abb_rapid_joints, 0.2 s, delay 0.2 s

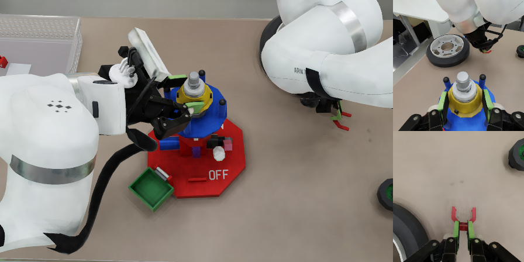R joints 41 9 -18 -120 -13 109 137, 459 -274 70, -20 -39 -90, -96 28 9, 11. L joints -41 -22 -7 -145 -106 168 114, 390 17 236, 43 -75 -50, -87 -49 -1, 51. Camera -13 -8 861, 47 2 -88, 2 -100 -1
T_ROB_R: MoveAbsJ [41.0,9.0,-17.9,-120.1,-13.3,109.1,136.8], vmax, fine, tool0;
T_ROB_R: g_MoveTo 11.5;
T_ROB_L: MoveAbsJ [-40.9,-22.2,-7.2,-145.4,-106.4,168.3,113.9], vmax, fine, tool0;
T_ROB_L: g_MoveTo 50.6;

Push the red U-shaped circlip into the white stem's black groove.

T_ROB_R: MoveAbsJ [40.5,1.0,-16.4,-123.8,-10.2,110.2,112.5], vmax, fine, tool0;
T_ROB_R: g_MoveTo 0.3;
T_ROB_L: g_MoveTo 11.2;
